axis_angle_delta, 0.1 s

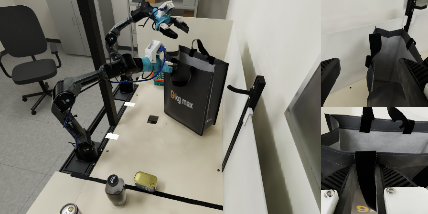R 345 34 383, 58 74 -34, 81 -58 11, 24. L 357 195 472, 83 -49 -28, -51 -86 0, 77. Camera 464 -750 825, -16 73 -67, 98 22 0

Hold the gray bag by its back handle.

right position: -0.2 0.6 -0.6; rotation: 0.06 0.22 0.97 1.6; gripper: 0.0
left position: 0.9 -0.6 1.0; rotation: -0.45 -0.79 -0.41 2.5; gripper: 7.6
